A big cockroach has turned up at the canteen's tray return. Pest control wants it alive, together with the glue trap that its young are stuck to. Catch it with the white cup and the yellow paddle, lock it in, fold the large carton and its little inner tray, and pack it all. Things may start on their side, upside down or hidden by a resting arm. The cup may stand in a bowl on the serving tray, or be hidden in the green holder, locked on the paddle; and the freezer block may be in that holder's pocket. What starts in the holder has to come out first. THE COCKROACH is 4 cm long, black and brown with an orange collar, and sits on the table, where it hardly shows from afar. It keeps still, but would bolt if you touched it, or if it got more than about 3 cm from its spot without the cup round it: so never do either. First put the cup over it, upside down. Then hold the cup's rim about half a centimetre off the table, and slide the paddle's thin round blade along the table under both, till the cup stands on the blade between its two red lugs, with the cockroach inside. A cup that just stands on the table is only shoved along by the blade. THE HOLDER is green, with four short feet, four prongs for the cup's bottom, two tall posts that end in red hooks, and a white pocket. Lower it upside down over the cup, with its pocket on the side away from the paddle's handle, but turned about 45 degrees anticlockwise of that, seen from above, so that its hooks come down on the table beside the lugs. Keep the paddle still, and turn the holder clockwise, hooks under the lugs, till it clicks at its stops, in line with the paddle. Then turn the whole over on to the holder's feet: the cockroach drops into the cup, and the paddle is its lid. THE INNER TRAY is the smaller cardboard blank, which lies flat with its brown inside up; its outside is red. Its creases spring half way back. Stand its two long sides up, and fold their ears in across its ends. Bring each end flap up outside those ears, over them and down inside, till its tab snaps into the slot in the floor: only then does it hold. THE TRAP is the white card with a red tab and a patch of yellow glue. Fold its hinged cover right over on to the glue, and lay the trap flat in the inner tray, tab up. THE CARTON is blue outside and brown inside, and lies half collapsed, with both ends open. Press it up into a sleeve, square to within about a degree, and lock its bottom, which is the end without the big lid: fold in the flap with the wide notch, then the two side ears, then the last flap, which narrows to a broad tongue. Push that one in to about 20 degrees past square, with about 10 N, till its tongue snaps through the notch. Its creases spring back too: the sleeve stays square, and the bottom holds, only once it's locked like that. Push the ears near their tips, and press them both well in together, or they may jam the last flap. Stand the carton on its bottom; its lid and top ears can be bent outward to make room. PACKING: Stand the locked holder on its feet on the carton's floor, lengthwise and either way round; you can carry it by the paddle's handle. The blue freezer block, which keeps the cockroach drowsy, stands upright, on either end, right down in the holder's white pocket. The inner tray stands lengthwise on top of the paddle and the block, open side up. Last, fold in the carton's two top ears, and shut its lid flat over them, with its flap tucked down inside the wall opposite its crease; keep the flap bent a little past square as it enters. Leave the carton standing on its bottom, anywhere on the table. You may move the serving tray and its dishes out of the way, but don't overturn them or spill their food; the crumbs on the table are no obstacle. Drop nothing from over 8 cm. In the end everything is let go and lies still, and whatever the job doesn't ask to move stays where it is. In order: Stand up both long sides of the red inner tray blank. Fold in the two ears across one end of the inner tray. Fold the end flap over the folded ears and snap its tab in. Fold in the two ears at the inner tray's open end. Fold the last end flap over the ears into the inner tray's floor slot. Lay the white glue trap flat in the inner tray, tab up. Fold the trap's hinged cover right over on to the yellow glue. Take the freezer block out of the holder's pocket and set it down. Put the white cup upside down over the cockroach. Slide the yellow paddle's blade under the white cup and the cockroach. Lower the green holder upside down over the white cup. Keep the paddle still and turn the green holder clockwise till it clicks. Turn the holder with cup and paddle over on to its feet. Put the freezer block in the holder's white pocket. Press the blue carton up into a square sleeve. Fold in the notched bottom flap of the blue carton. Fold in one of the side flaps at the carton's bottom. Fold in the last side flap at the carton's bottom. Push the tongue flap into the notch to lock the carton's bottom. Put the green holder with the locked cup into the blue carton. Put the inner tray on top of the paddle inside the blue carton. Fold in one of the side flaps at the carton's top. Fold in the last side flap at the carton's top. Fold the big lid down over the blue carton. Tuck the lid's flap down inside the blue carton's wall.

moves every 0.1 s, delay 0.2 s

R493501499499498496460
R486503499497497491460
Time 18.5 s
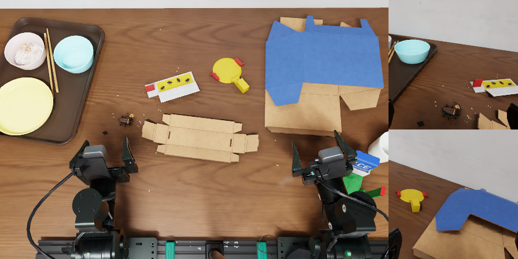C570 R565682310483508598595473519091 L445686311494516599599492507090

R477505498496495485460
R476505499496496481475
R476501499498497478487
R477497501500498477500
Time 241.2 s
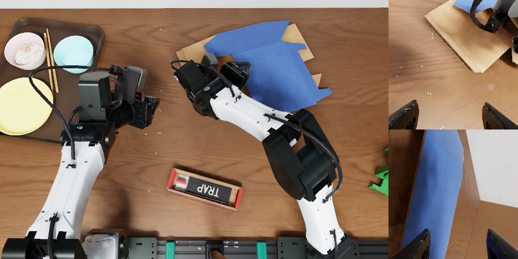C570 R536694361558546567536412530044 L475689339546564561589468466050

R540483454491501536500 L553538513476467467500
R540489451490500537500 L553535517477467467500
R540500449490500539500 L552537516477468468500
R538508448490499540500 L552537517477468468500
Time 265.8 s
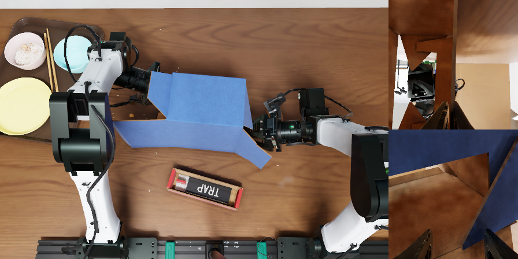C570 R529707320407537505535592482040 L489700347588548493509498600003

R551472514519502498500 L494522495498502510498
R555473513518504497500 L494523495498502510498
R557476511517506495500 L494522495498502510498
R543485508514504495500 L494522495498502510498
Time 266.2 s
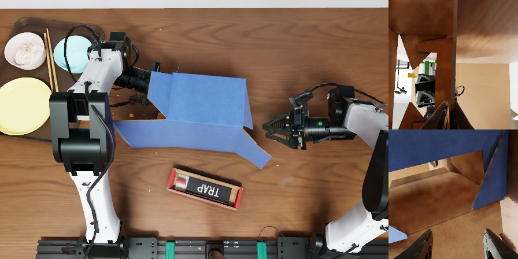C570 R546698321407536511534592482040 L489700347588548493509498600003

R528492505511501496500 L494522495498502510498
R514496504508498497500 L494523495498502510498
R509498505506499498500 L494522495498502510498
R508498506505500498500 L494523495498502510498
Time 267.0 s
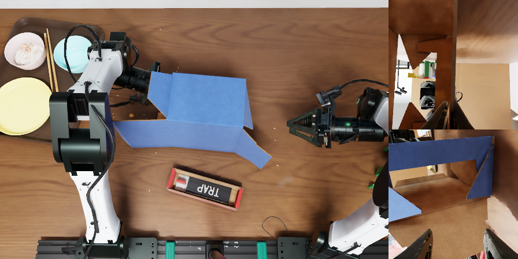C570 R556695321409538516537592489040 L489700347588548493509498600003

R507496506503501500500 L494522495498502510498
R507496506503501500500 L494523495498502510498
R507496507503501500500 L494522495498502510498
R507496507503501500500 L494522495498502510498
R507496506 L494522495498502510498
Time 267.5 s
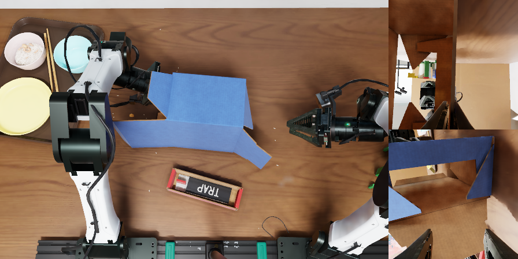C570 R556695321409538516537592489040 L489700347588548493509498600003

R507496506 L494522495498502510498
R507496506 L494522495498502510498
R507496506 L494522495498502510498
R507496506 L494522495498502510498
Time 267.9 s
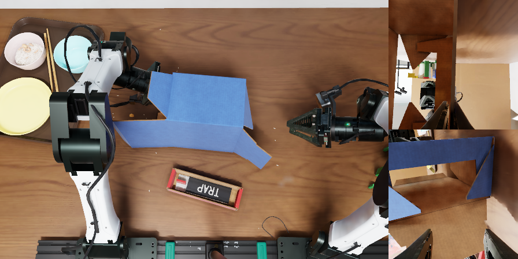C570 R556695321409538516537592490040 L489700347588548493510498600003

R507496506 L494522495498502510498
R505497505 L494522495498502510498
R502498503 L494522495498502510498
R501498502 L494523495498502510498
R501499502 L494522495498502510498
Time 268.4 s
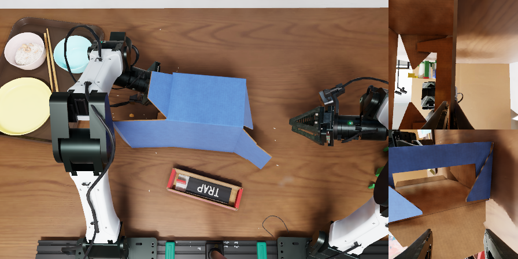C570 R557694322409538517537592491040 L489700347588548493510498600003

R501499502 L494522495498502510498
L494522495498502510498
R501498501 L494522495498502510498
R501498501 L494522495498502510498
L494522495498502510498
L494522495498502510498
L494522495498502510498
R496501486500501499461 L494522496498502510498
R491503470499502498461 L494522495498502510498
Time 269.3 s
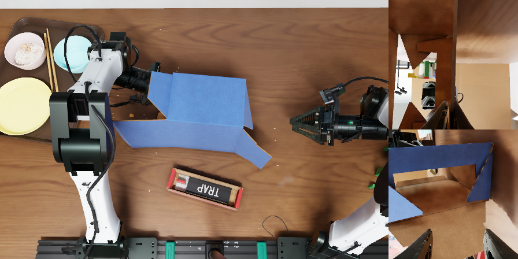C570 R557694322409538517537592491040 L489701347588548493510498600003

R486506449498503496485 L494520498499502510498
R484507439498503493500 L494518500500502510498
R483511436497503492500 L494521500498502510498
R482514436496503492500 L494525499497502510498
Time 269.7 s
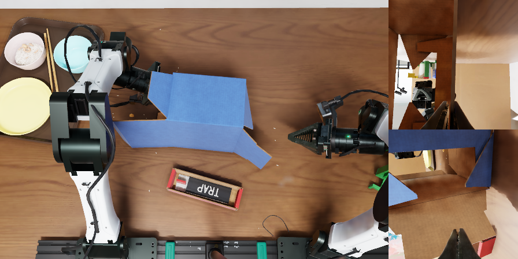C570 R554695312410539519538592491000 L489701347587548493510498600003

R471513454496502495500 L494525499498502510498
R461510472497501497500 L494524499498502510498
R458508490493501500500 L494524499498502510498
R463508497485504502500 L494524499498502510498
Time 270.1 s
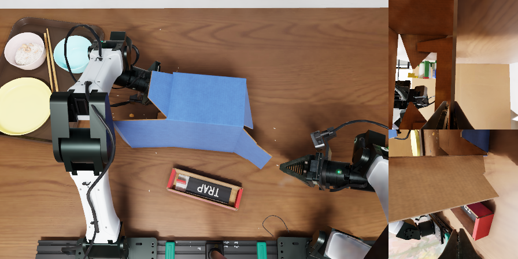C570 R547697296414546523547588497000 L489701347587548493510498600003

R483508511481507503500 L494524499497502510498
R500506522482508503500 L494524499497502510498
R508504530489506502500 L494524499498502510498
R510498536497503501500 L494524499498502510498
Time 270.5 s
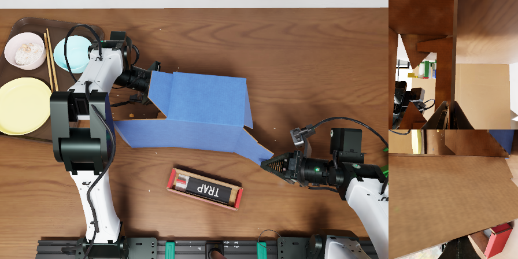C570 R538698298414546521546589494000 L489701347587548492510498600003

R509497537 L494524499498502510498
R508497536502499501500 L494524499498502510498
R501497534504496504500 L494524499497502510498
R495496534505494506500 L494525499497502510498
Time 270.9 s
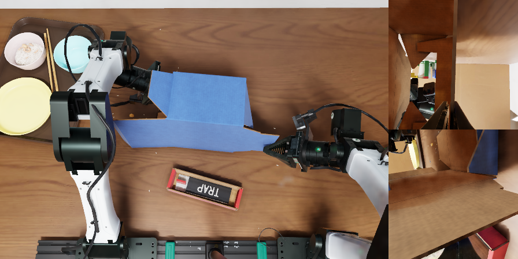C570 R541700309414547520545588484000 L489701347587548492509499600003

R488496532505494508500 L494524499498502510498
R483494532506493510500 L494524498498502510498
R476493528504493511500 L494524498498503510498
R470493526504492511500 L494525498498503510498
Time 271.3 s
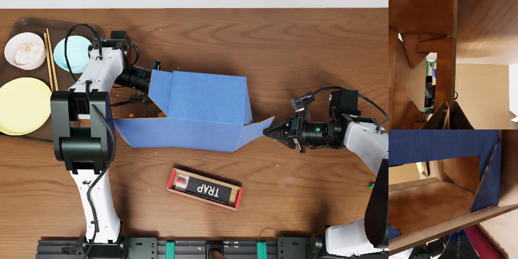C570 R540701322411542517540591488000 L489701348587548492509500600003

R465492520502493511500 L494524498499503510498
R463492515499493512500 L494524497499503510498
R469492508496494510500 L499521496498504507498
R475492502494495508500 L503519495498504505498
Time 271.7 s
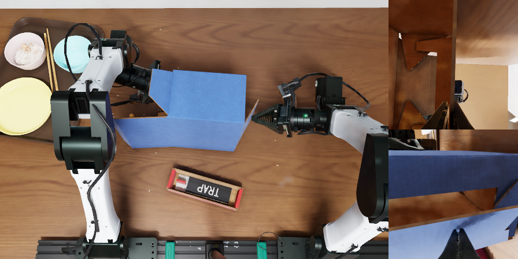C570 R533701330407533514533594498000 L489701348587548492509500600003

R475490492496494507500 L507517495498504504498
R470488484497492507500 L511515493497504502498
R468490479496491506500 L514513492497505501498
R469491475495491506500 L518511490496505499498
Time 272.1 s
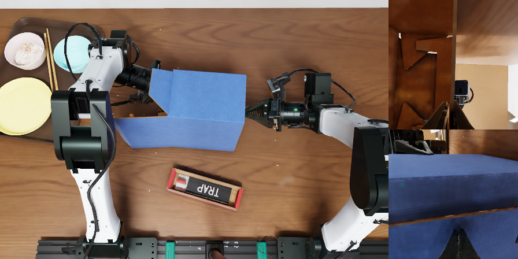C570 R527700333405528512528596499000 L489701348587548492509501600003

R466492475496491505500 L518510488497505499498
R465493475496491504500 L519508486497505499498
R467493475495491503500 L519508485498505499498
R473493476495492503500 L518509485499505499498
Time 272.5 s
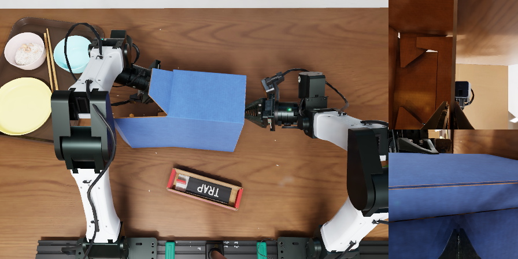C570 R523700333404526511526597500000 L489701348587548492509501600003

R478493479496494503500 L518509485499505499498
R481494481497494502500 L517509485499505499498
R484494481497494502500 L512511486500504501498
R485494482498494502500 L508513488500503502498
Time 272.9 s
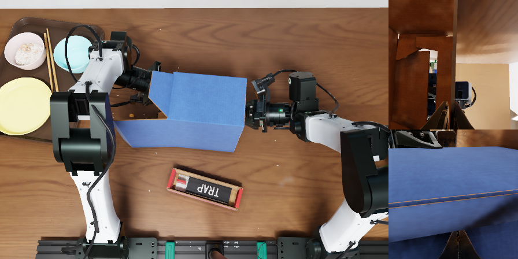C570 R518699331403525508525597499000 L490701347588548493509498600003

R489495485498496501500 L507514492498503502498
R493495487498497501500 L506516495497503503498
R497496488499498501500 L501518498496503506498
R501497488499498500500 L496519500495502508498
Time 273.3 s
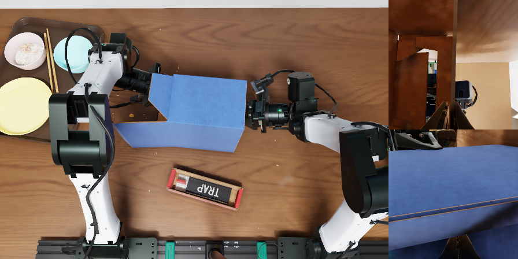C570 R518699331403525507525597498000 L490701346588548494509495599003

R509495491499499500500 L494520501495502509498
R515491497503500501500 L492522500495502511498
R523487500507501501500 L492522499496501511498
R532485501508502500500 L491522498497501510498
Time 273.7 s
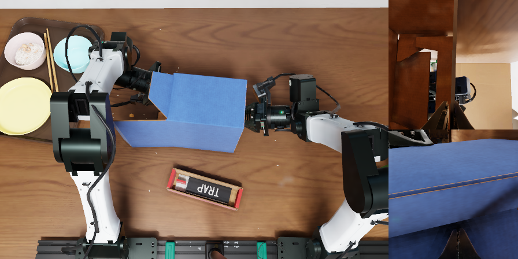C570 R521702329404527507526596491000 L490701347588548492510498599003

R540481497509503499500 L491522498497501510498
R544477496513502498500 L492522497497501510498
R549477496516502496500 L492522498497501510498
R551480497518501494500 L492522497497501510498
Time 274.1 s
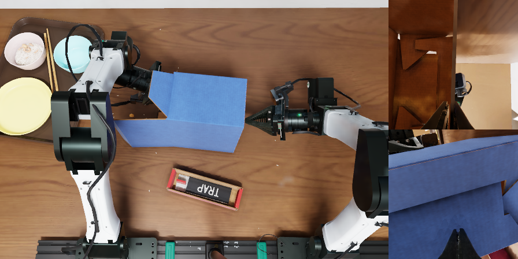C570 R532701327405529510527594479000 L490701347588548492510498599003

R552482497520501493500 L492522497497501510498
R553486496519500492500 L492522497497501510498
R540495497517499492500 L492522497497501510498
R527501498515497492500 L492522497497501510498
